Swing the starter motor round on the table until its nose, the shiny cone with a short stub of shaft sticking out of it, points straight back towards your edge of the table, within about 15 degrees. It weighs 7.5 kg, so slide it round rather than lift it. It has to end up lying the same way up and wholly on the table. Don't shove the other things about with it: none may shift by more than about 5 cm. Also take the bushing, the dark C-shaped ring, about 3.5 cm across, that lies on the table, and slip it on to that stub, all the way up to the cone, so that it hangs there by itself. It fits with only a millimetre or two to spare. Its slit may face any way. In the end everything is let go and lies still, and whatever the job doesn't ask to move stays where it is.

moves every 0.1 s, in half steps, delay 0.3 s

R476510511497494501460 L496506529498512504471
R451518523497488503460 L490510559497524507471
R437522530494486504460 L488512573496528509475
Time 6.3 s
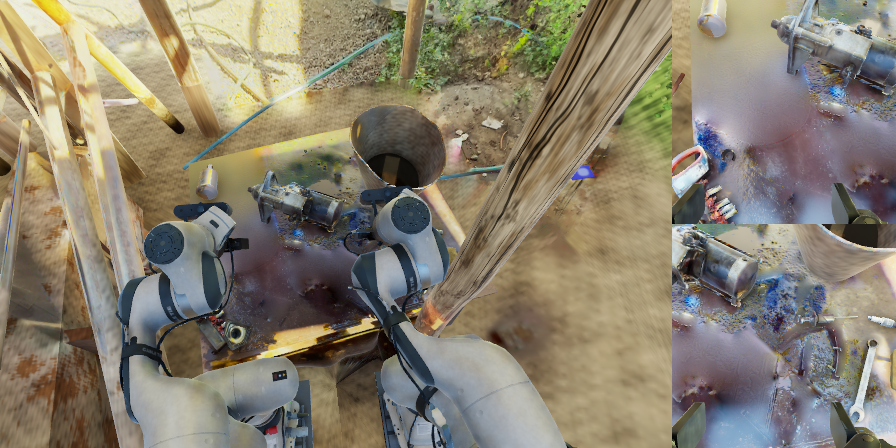C556 R522709383495589546599500511089e564658239 L417706373495586551600501508089e453661225

R425530538493484506460 L487518592492534508485
R421530542491482505460 L484518604492538509495
R427526543494484504460 L481514601492536509500
R428526547492482503460 L479516606491536511500
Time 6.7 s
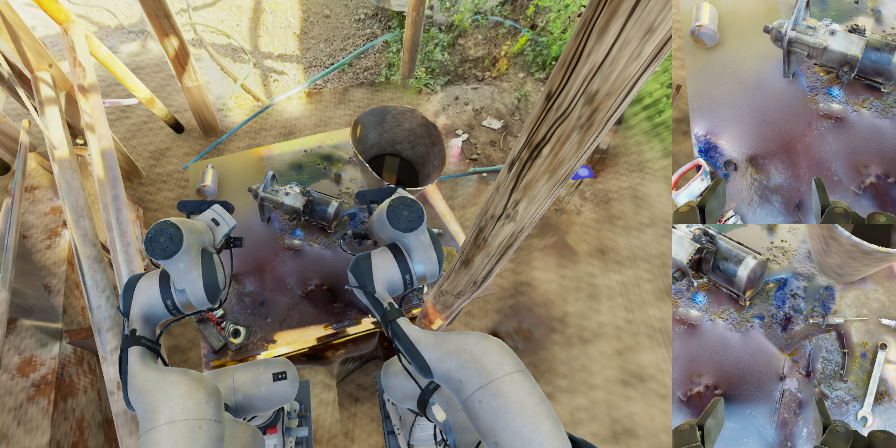C556 R517712384492589544599501515063e565655242 L416707378496586551600505499063e450656228

R428528547492482503463 L478518608492538514500
R433526545494482504472 L478518602492536514500
R432530547494482504482 L477520605492536514500
R434532548494482504492 L474522606492538514500
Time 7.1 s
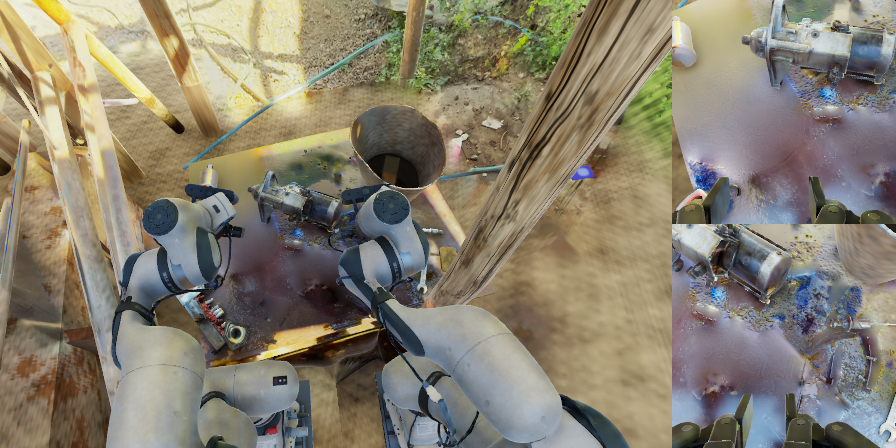C556 R508717388488590541598503522023e564647252 L415710390502587549598508481060e442645241

R439530546495482502500 L476520603495536513500
R440532548495482502500 L475524605495536513500
R439536550495482502500 L478528608495538513500
R445534548495484502500 L481526601495534511500
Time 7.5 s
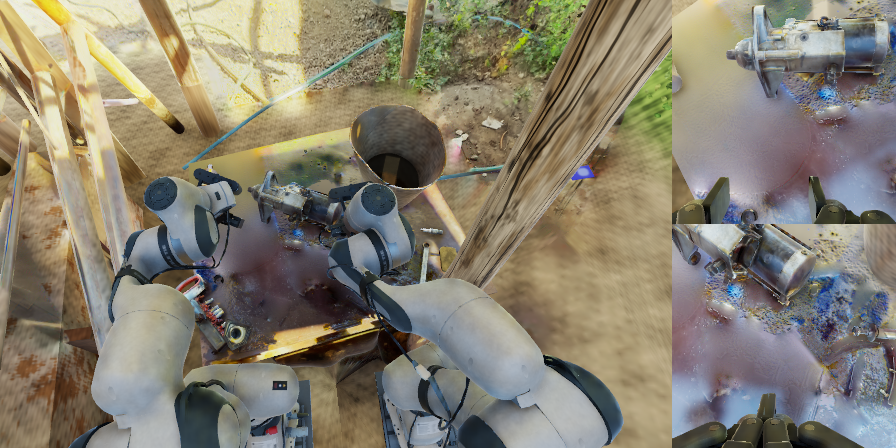C556 R500723393484591537596505529000e561641263 L413714402505589545592513464060e435638256

R447538549495484502500 L481528605495536511500
R446540551495484502500 L482530608495536511500
R451536549495486502500 L483528601496534509500
R451540549495486502500 L482532603495536511500
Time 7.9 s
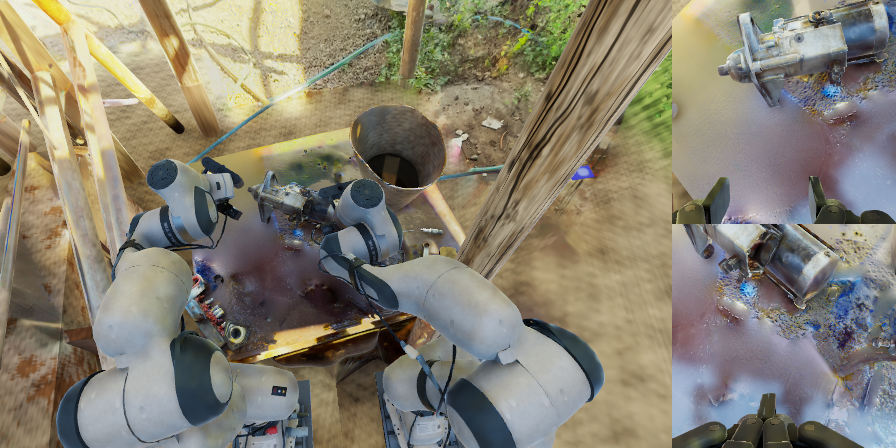C556 R493729398482592534593505535000e558636274 L410719413507591542583517447060e431634272

R452542551496486500500 L481536605495538511500
R455540548497486501500 L483534595493536510500
R457544551497486501500 L483538597493536512500
R458546552497486501500 L483540597493538512500
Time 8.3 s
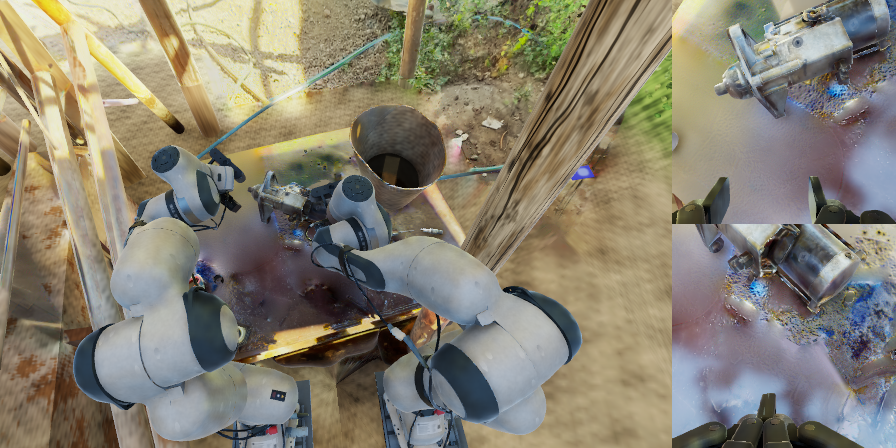C556 R487735403481593530591506541000e553633286 L408724426510592539572520434060e431633289

R464542550497488501500 L486534590493536510500
R463544552496488498500 L485540591492538509500
R464548554496486498500 L482544592491540511500
R465542550498488499500 L483538582493534510500
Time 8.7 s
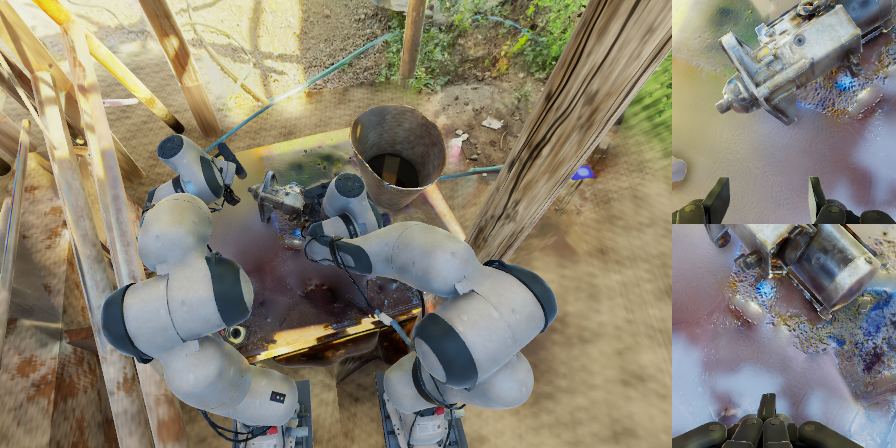C556 R483742407480594527589506546000e548632296 L406730437511593535558523422060e434635305

R466548553499488497500 L481546585493536510500
R468552554499488497500 L483550586493540510500
R473544549499490497500 L487542577494536508500
R475548554499490497500 L488548580494538508500
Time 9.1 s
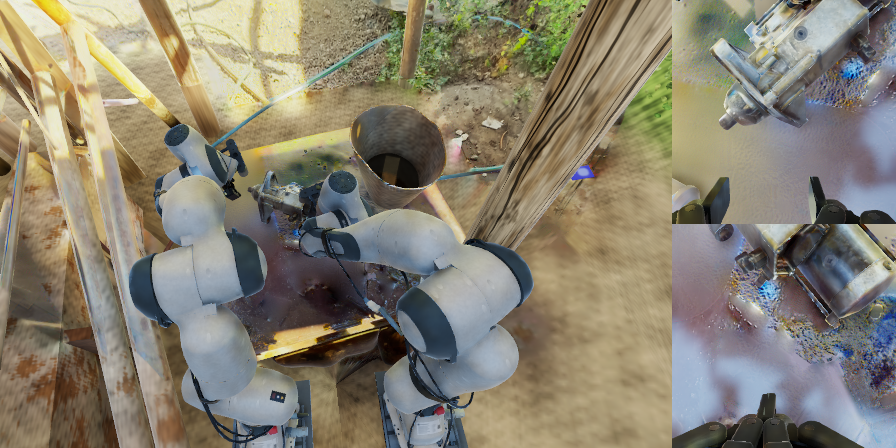C556 R479749412481595523587505550000e543633306 L404736447511595530542523412060e436640320

R476552557498488495500 L489554582493540510500
R478544552500490496500 L492544570495534507500
R481550555500490496500 L492552575492538508500
R481556559501490494500 L492558575492542508500
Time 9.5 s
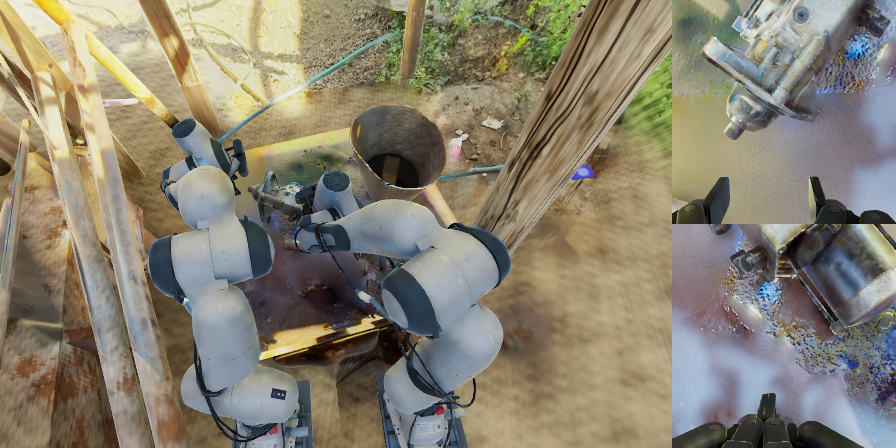C556 R476757417482596521585504553000e538635315 L402744456510596525524522405060e437647332

R486544553501490494500 L494546565495534507500
R488550558501490492500 L491554566494538508500
R489556561500490489500 L491562566493542510500
R492542553501492492500 L492548553494534508500
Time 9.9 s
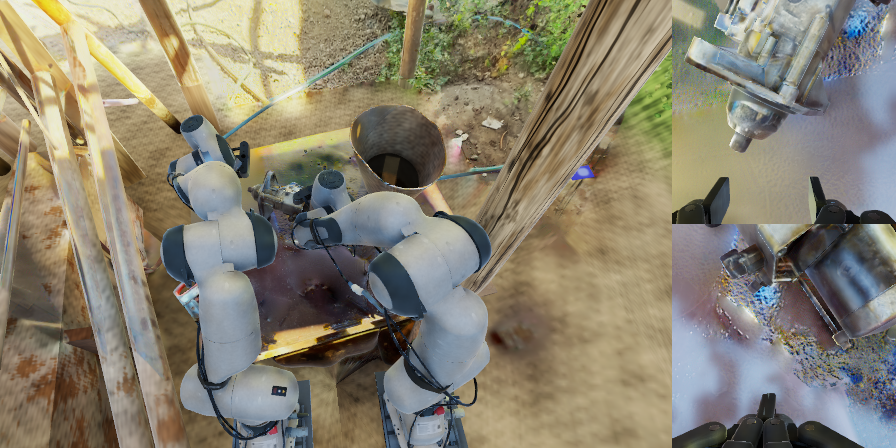C556 R474765422484597518583504556000e534638324 L401752465509597520505520402060e436655342

R494550556499492491500 L490556554493538510500
R494556560498492488500 L490564554493542512500
R496542550499492491500 L490548544493534510500
R498546551498492488500 L491554542496528509500
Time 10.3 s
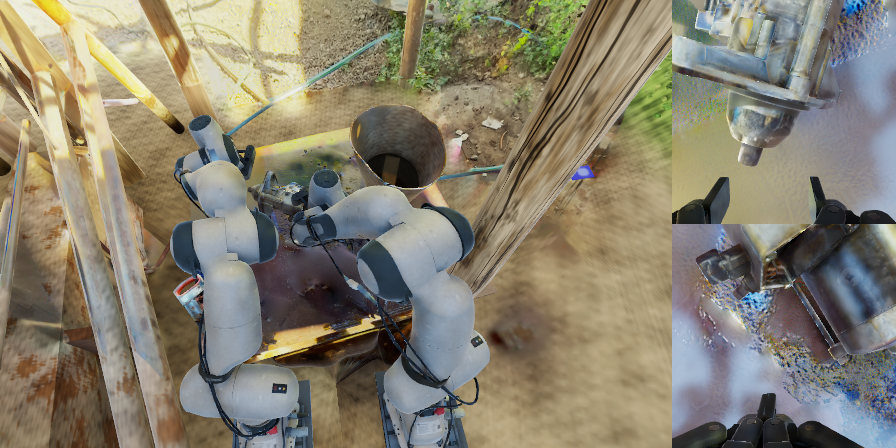C556 R474773428487598517581501558000e529643332 L401761472509598517487518402060e434665350

R499544549497494488500 L493556536496524509500
R501542548497494488500 L495554533497522507500
R501536544497494488500 L495546528498518506500
R501532539498496490500 L495538526498514504500
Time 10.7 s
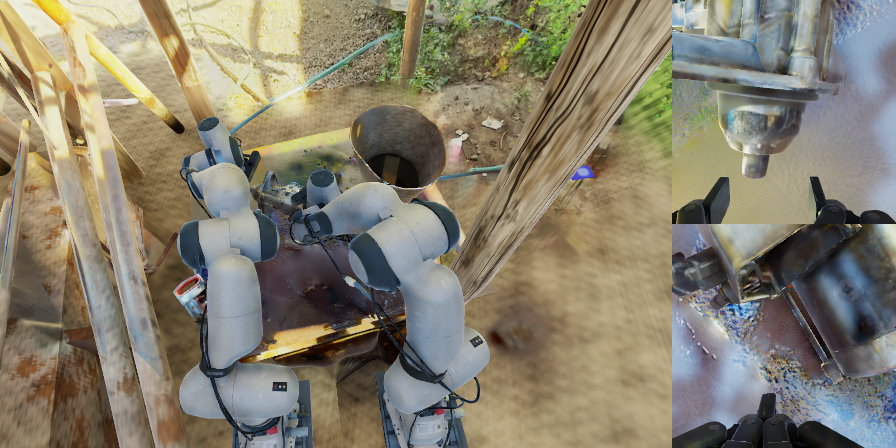C556 R474780433490598516580498560000e526648339 L401769477507599513471515405060e432674356

R502526536498496490500 L493530521498508504500
R502520531499496491500 L494524519499506502500
R502514527499498491500 L496520516
R501510524499498493500 L496516514
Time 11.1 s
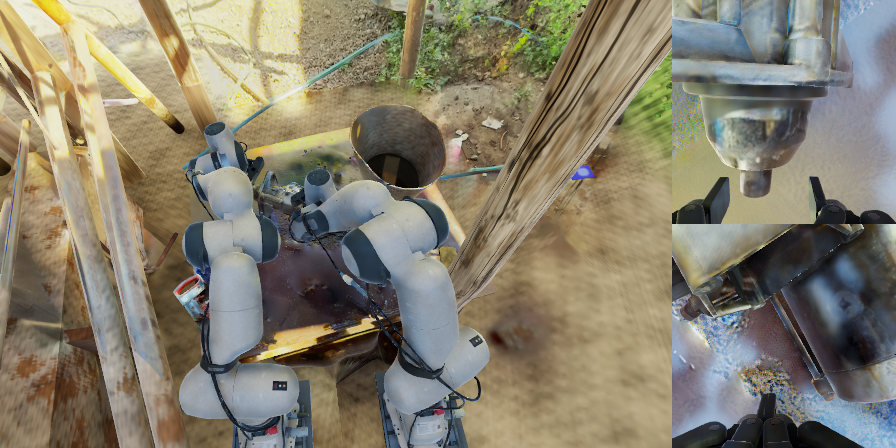C556 R474786438494599514579496562000e523652344 L401777479505599512464513407060e432681360

R501508522499498493500 L496514514
R502508520499500493500 L496514514
R504508521499500493500 L496514514
R503506519499500493500 L496510514
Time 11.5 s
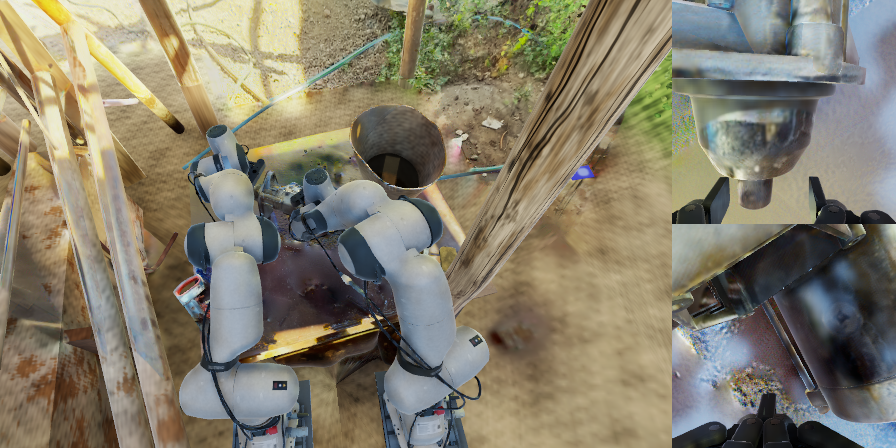C556 R474789440497599513578494563000e521655347 L401781480505599511464512408060e431684361

R502502516 L495506513
R501498513 L495500513
R502496512 L495498513
R502494510 L495496511
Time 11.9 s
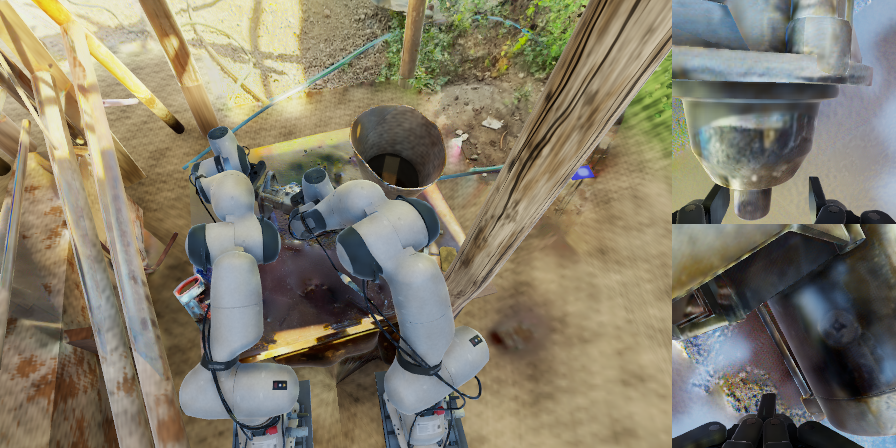C556 R475791442498599512577493563000e520657348 L401783480506599510463512408060e431685361

R501496507 L495498511
R500498504 L496498509
L497500507
L498502504
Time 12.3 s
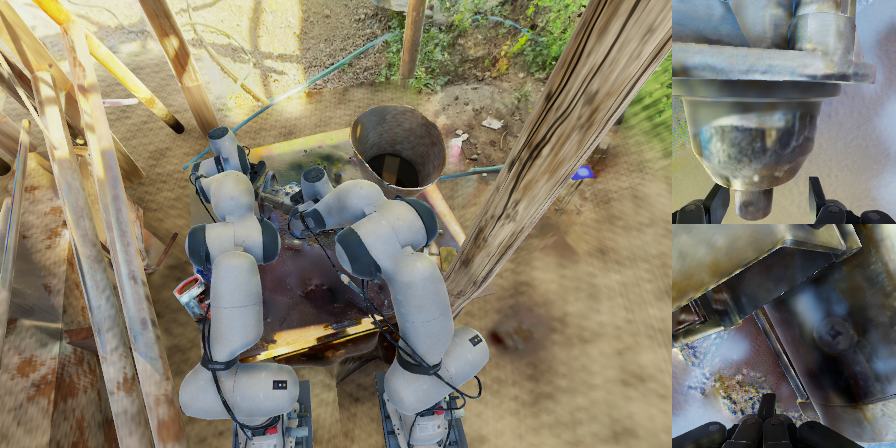C556 R475791443500599512577492563000e520658349 L401783481505599511463512408060e431686362

hold
hold
hold
hold
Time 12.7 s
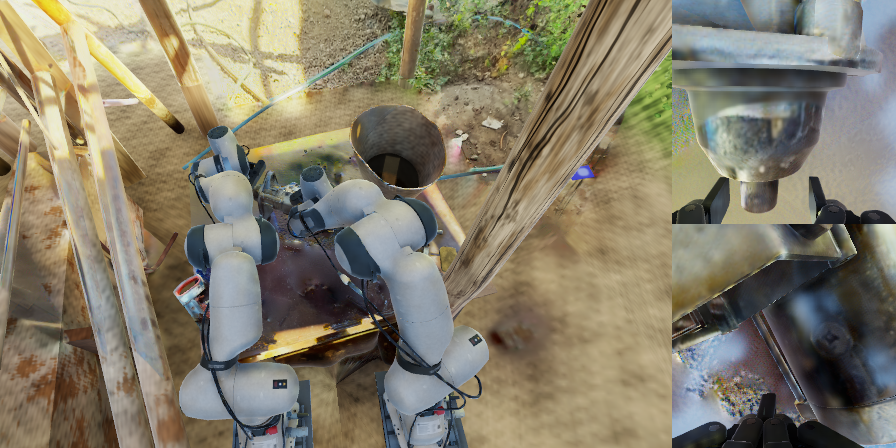C556 R475791443500599512577492563000e519658349 L401783482505599511462512408060e430687362

hold
R502500512502498501500 L501496492499502502472
R505502524500496500500 L504496486497502501472
R512502533500488500500 L501496468497494501476
R518504538500480500500 L498494449495486502486
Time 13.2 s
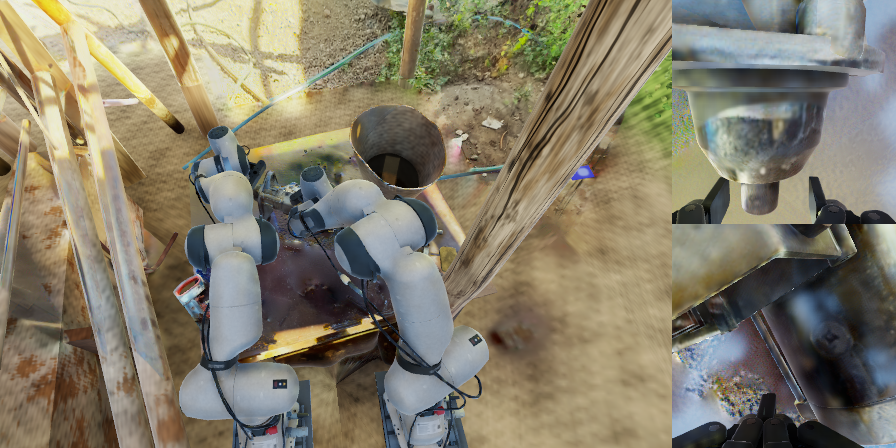C556 R475791443500599512577492563000e519658349 L401784482505599511462512408058e430687362

R522506540498474499500 L495494430493476501500
R525504539498470499500 L492494407488470502500
R523504542498468499500 L492494392486466503500
R522504546498466499500 L493494384484464502500
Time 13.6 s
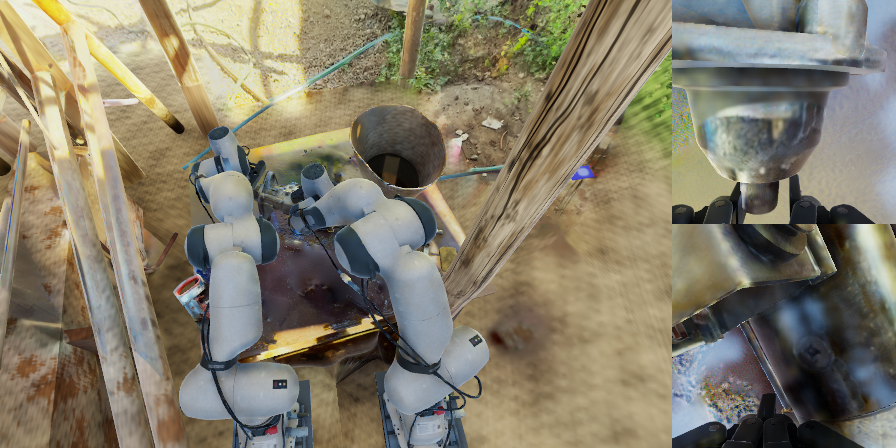C556 R476791447501599513575491566000e520659350 L400784481504599512464513408032e430686361

R521504548497464501500 L497492384484462502500
R516502548497464501500 L499492384484460502500
R513502551499464502500 L505492387484460502500
R510502552499464502500 L507494388485460500500
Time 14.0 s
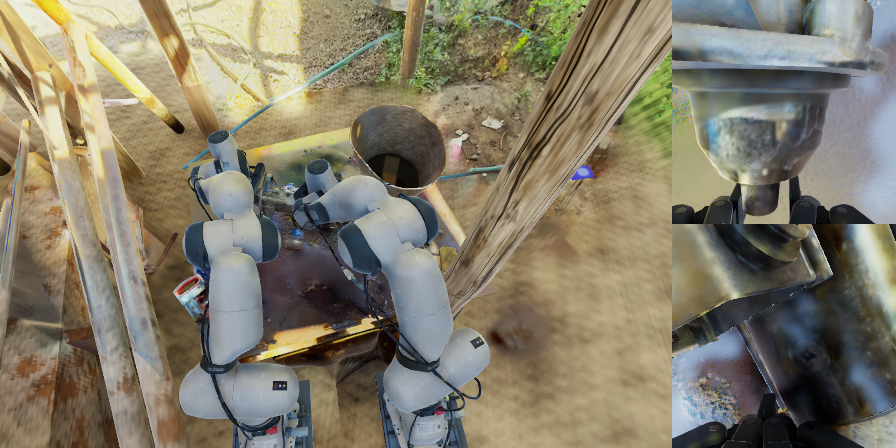C556 R479791451501599512565490575000e521661353 L400784474503600509477510403032e432679359

R508502553499464502500 L510494389485460500500
R506502553499464502500 L515494389486460498500
R501502553499464502500 L519494389486460498500
R501504555501464503500 L521494389486460498500
